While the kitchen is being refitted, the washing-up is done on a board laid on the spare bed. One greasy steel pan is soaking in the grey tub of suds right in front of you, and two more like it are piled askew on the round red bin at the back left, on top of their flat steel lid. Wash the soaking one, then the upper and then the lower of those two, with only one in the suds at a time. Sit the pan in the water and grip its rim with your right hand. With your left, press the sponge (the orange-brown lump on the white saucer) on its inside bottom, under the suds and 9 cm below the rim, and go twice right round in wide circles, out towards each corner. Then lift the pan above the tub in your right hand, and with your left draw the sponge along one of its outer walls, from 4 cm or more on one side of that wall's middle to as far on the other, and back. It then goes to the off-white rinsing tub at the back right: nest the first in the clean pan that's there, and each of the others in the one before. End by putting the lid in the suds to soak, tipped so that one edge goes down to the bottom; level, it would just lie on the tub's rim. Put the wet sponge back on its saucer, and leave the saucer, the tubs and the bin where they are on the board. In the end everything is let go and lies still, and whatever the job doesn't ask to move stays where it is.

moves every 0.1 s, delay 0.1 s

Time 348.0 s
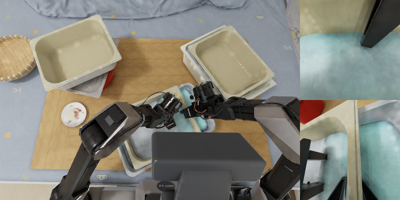C574 R539672286456589509584538540016 L524682287538590522548502412045

L435507485497499506490
L434507475497499505490
L435507468497499504490
L436508465497500504490
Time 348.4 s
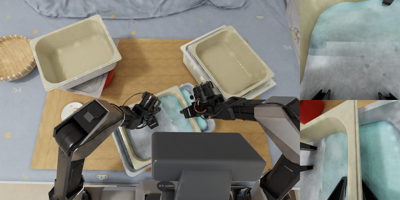C574 R539672286456589509584538540016 L505683283536591523549503413045

L456508458497500504490
L475507452497499504490
L487492464496501504490
L492476477495503503490
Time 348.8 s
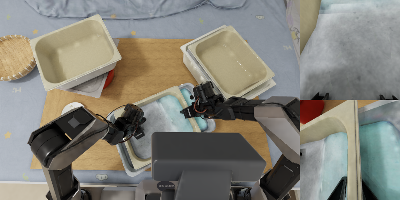C574 R539672286456589509584538540016 L492684271533591523550504414045

L496451494
L502431506503499497490
L496424506504500496490
L487427503504501496490
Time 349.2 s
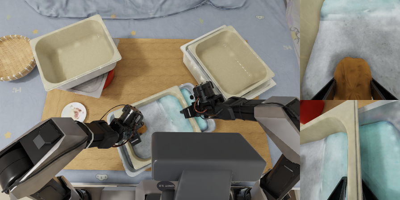C574 R539672286456589509584538540016 L489668265529594516548500413045

R500496500 L467444496504502495490
R500493500 L451460492504502495490
R499489500 L436473487502501497490
R499484500 L435477487502501497490
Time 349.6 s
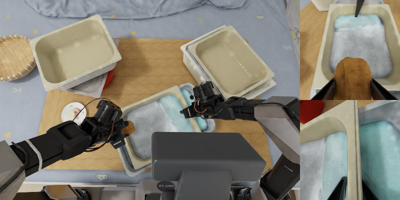C574 R540671286456589509584537539016 L475650262534593516543500410045

R498474500499500502490 L443482490502499498490
R496465500499499503490 L453486493502497499490
R495454501500499505490 L474492497502497499490
R492447501501499506490 L489497500501497500490
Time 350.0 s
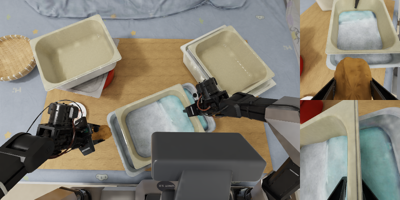C574 R542665286459591507585536537016 L455644257537592516541499409045

R491443502501499506490 L499498500
R489443504502499506490
R489448507503500507490
R488453509505500508490
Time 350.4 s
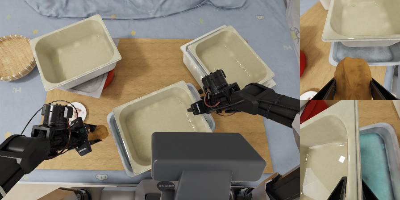C574 R543650283459591500585538536016 L454644257537591517542500409045

R487465515508501508490
R487475515508501507490
R489482512506501506490
R489484511506500506490
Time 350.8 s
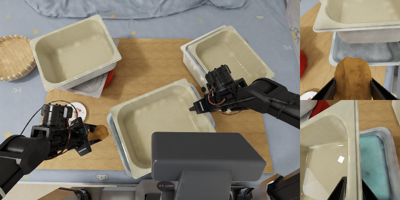C574 R543643283458591499585539536016 L454644257537591517542500409045

R488485513507501507490
R488485513507501507490
R491487509505500505490
R496491504503500503490
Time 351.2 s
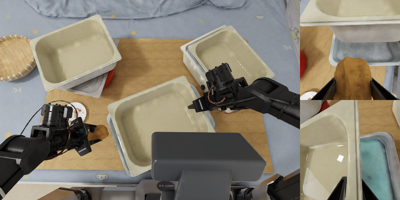C574 R541641285455589503584541537016 L454644257537591517542500409045

R498496502
R499498502
hold
hold
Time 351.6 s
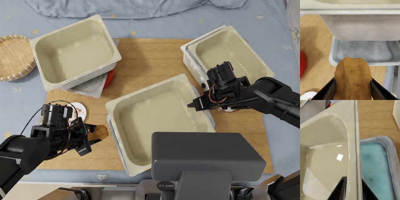C574 R540640286453588505583542537016 L454644257537591517542500409045

hold
L511500507500500501490
L521499515501501502490
L529499518501503501490
L529501516500503501490
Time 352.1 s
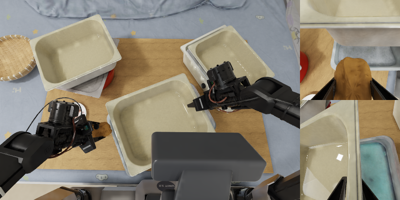C574 R540640286453588505583542537016 L458643261535592519543502410045

L524503511
L520503508
L516503492
L516503478
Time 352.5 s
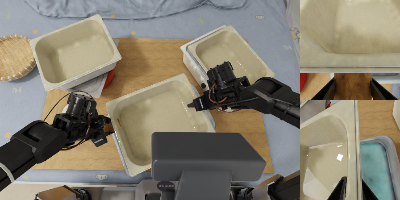C574 R540640286453588505583542537016 L466643264534592519542503410045

L518502466
R498499501 L519499463500503498490
R498499500 L520498462500503498490
L520498463501503498490
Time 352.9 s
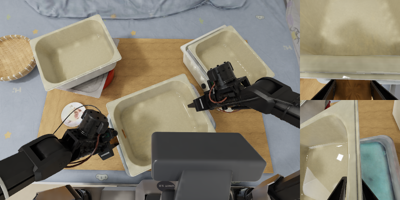C574 R541640285453588504583542537016 L471645253532593518544502410045

L520498465501503498490
L519498466500504498490
L514498479500504498490
L508498491500503498490
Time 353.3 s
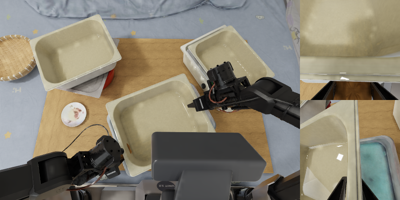C574 R540640285453588504583542538016 L477645241532593518543503410045

L500498510
L494498524
L489497536501498498490
R501501498 L487497541502496498490
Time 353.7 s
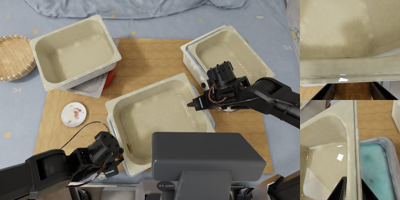C574 R540639286453588506583542537016 L476645243534593514537501407045

R501501496 L486497544502495499490
R501501497 L486498544502496500490
L487499542501497500490
L488499539501497500490
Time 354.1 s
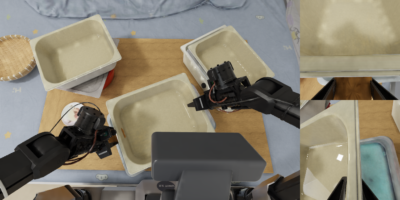C574 R540639286453588505583542536016 L470643257535592516539501408045

L485500523501497500490
L483500507
L480500497
R500501502 L478499494
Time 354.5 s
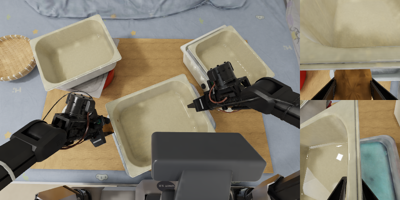C574 R540639285452588504582543538016 L464643264535592517540502408044

R508498505501504499490 L473503501499494501490
R515495507500507499490 L468507508499488501490
R530489510500513499490 L456514515498483502490
R540484513500518499490 L447518518497479502490
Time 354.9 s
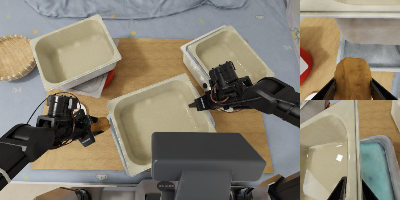C574 R543639286453588505584543534016 L453644265533592521548502412044

R551478516502523500490 L442522520496477502490
R556475517502525500490 L441523519495477502490
R558477517501526499490 L441525519495477502490
R557481519501527499490 L442525521496478501490
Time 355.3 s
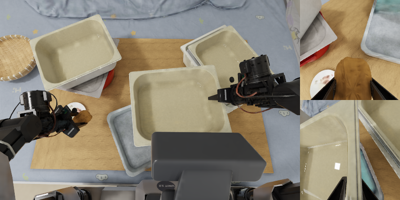C574 R561632291457589517590542507016 L431651272524593526571501430044

R554486521502528499490 L452523516496481501490
R552490521502527499490 L461521512496485500490
R549495520502526499490 L479513506497492500490
R547497520502527499490 L491507502498497500490
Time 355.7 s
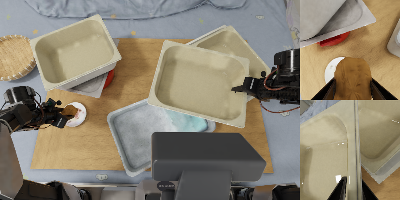C574 R580628298467589531587542474016 L414657278517595528585500447044

R546500521501527498490 L499503500
R546501522501526498490
R544504524501526498490
R543505525501526497490
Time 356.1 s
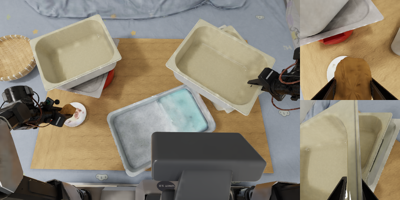C574 R596629305479589539573541445016 L413658279516595528586500449044

R537505524502523497490
R533505523502521497490
R526504519502516497490
R522502517502513497490
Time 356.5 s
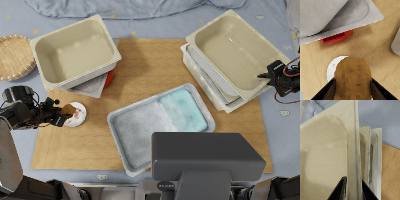C574 R607632312492590542553540425016 L413658279516595528586500449044

R515499511502508498490
R510496507503504497490
R508494504503502497490
R508494504503502497490
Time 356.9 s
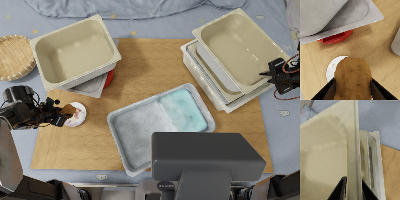C574 R610634315496591542548539421016 L413658279517595528586500449044

R507494504503502497490
R507494504503501497490
R506494504503501498490
R504495502
R502497502
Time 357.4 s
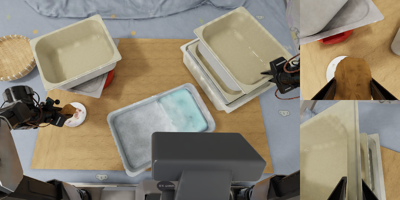C574 R612633316498590544547539421016 L413658279517595528586500449044

hold
hold
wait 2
R500509500 L496512502
R500517499 L492524505501499500490
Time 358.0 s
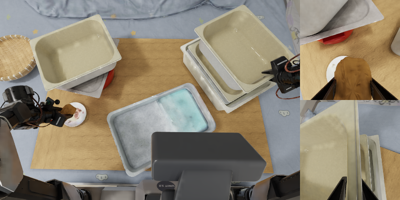C574 R612632316499589545548540422016 L413658279516595528586500449044

R500524496 L489538506500498499490
R499526495 L488545505499497499490
R499524497 L491542502
R499524498 L494537499
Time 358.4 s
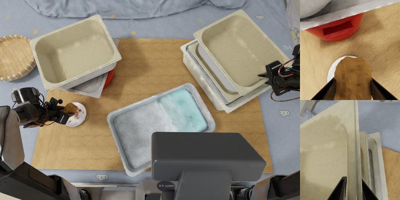C574 R613639316499589546548541422016 L409671283515594531587502450044

R499525497 L497529499
R498526497 L498524499
R498518497499500501514 L500522498
R498509497499501501513 L500522498
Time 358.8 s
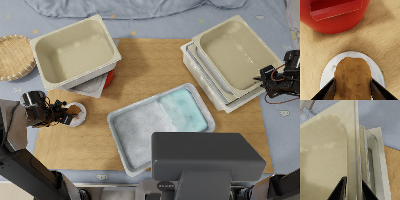C574 R613647316499589546547541422017 L407681284516594530587501451044

R499504496498501501509 L500514498500499500521
R499509492495500500500 L501507497499499500521
R500501488495500500500 L501502498499500500515
R500493483495500500500 L500500499
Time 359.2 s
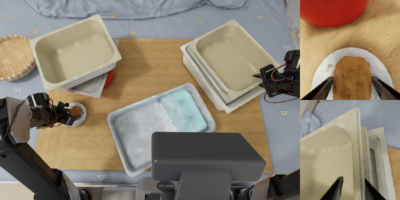C574 R613645317499587549547544423028 L407686283516594530588501452062

R500482479496500500500 L500485499500501499500
R500476477497500500500 L500471498
R501476479497500500500 L504453498501501500500
R501480481497500500500 L508442497501502502500
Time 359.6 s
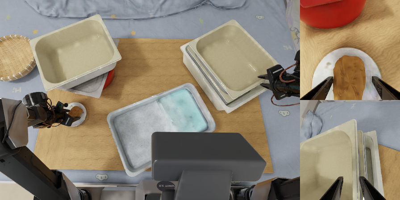C574 R612636312498587549547544424028 L408680281518595526587497451063

R502495485495501500500 L508434499503498501500
R502506489494501500500 L506430500504494500500
R502513491494501500500 L493432507505483495500
R502514491493501500500 L482434515507475491500
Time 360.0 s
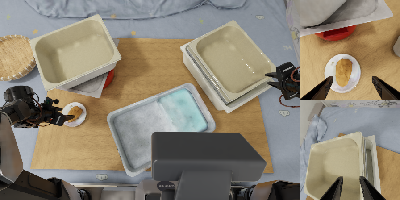C574 R612629310498586551547546425028 L412658279519594527590493458063

R502514491493501500500 L472443526507470490500
R501515490493501500500 L470451533506468488500
R501511494495500500500 L470462543506469488500
R501507495497500500500 L469472547504469488500
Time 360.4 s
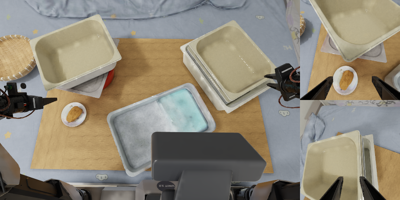C574 R612631309498588548547543423028 L401633292519587546597477505063

R501504498 L471484553503472490486
R500502498 L473492556503474491486
L479500549502480493484
L483504540501485495491
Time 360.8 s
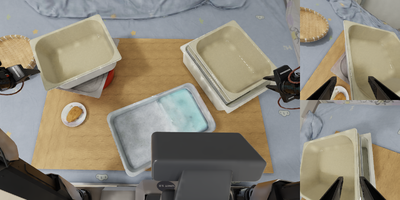C574 R612632308498588547547542422028 L392626310511582556586463536050

L490505522500492497495
L496505508
L499504500
hold
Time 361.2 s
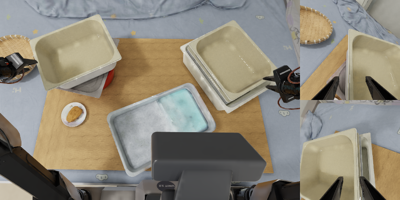C574 R612632308498589546547542422028 L388627318509581557580460544043

hold
L501510507
L501520515
L503527517499502499500
L503530515
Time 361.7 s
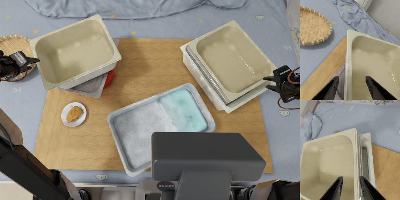C574 R612632308498589546547542422028 L389631321508581558581460544043

L502527514499500499494
L502524513500500500494
L502523512499500500493
L503522512
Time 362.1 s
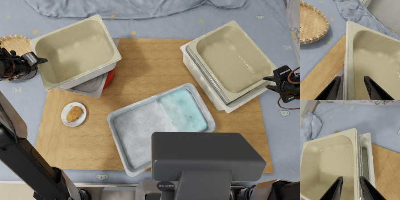C574 R612632308498589546547542422028 L389640327509581558581460544038

L502515508499501499463
L501507503500501500465
L499502500500500500479
L500500501501500500485
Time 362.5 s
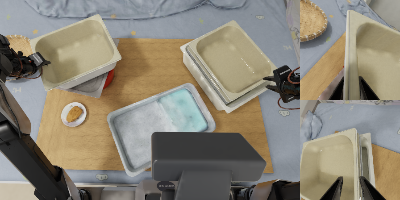C574 R612632308498589546547542422028 L390644329509582557581461544016

L500500501501500500485
L500500500500500500485
L500494500501500499490
L500489500501500498490
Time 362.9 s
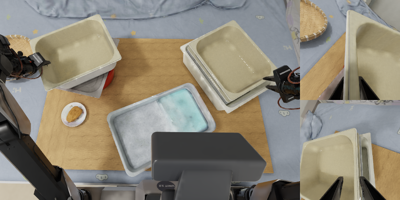C574 R612632308498589546547542422028 L390644329509582557581461544016

L502478501503500495490
L503469502505500492490
L504458504507500491490
L503449508510501492490
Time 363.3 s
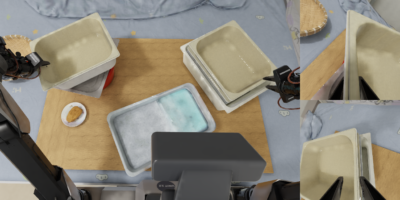C574 R612632308498589546547542422028 L390642328515582555577455546016

L502460507509501496490
L501476506507501500490
L502487503504501500490
L503486503504501500490
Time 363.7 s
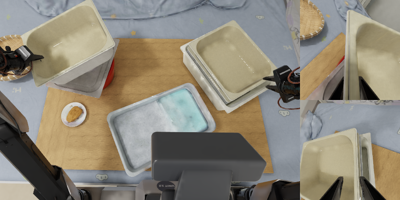C574 R612632308498589546547542422028 L390634329519578559574449544016

L504484504504501500490
L504483504505501500490
L503486503504501500490
L502490501
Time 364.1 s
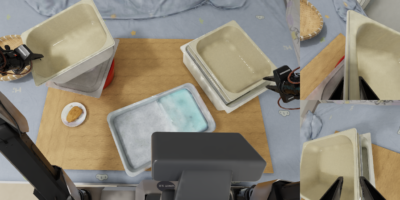C574 R612632308498589546547542422028 L391632330520577561574448542016

L501494500
L501497500
hold
hold
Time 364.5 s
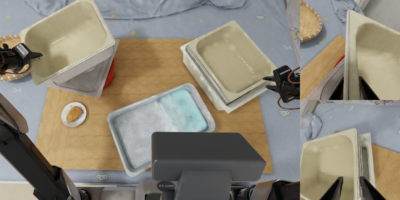C574 R612632308498589546547542422028 L391630330519576562575448541016

hold
hold
L506501495
L513501489
L527500477499501501490
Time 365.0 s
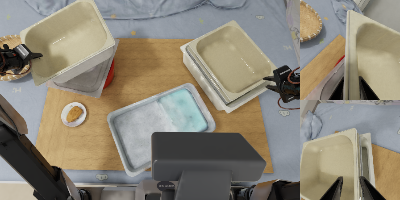C574 R612632308498589546547542422028 L392632328519576562574448542016

L537497470
L549496462500502502490
L554494457
L556494454500501503490
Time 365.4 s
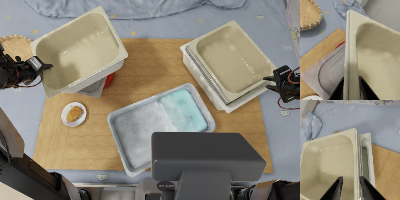C574 R612632308498589546547542422028 L404633317518578561575450543016

L556495454500502503490
L555495455501503502490
L555496456501502502490
L554497457502502503490
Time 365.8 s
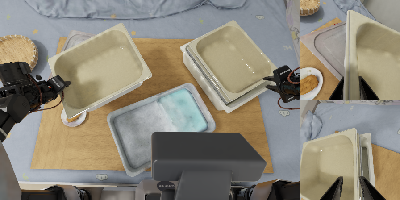C574 R612632308498589546547542422028 L425634300516580558576453544016

L554497457502503502490
L555499457502504501490
L554501459502504502490
L555505460503504501490
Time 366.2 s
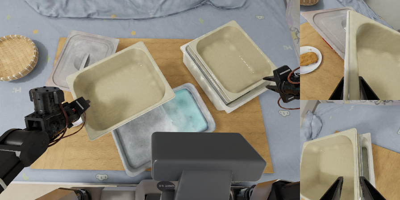C574 R612632308498589546547542422028 L445636283512581557578457545016

L556508460502505501490
L556510461502505501490
L556512462501505501490
L548517468501505501490
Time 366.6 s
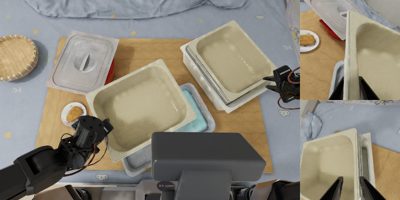C574 R612632308498589546547542422028 L464639267511581558579457545016

L539521474500505503490
L523530485501503503490
L513536495502501503490
L504541500502500503490
